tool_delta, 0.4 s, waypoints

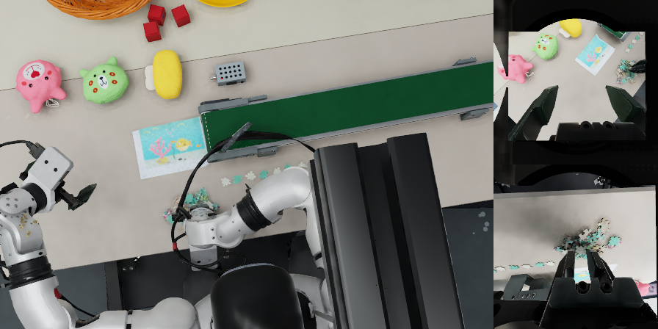R -96 1219 98, -14 94 31, -99 -11 -13, 17. L -306 1085 157, 41 77 49, 77 -1 -64, 76. Camera 1240, 0 99 16, 100 0 0

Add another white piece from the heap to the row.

R499501495500500500497 L500500500500500500499
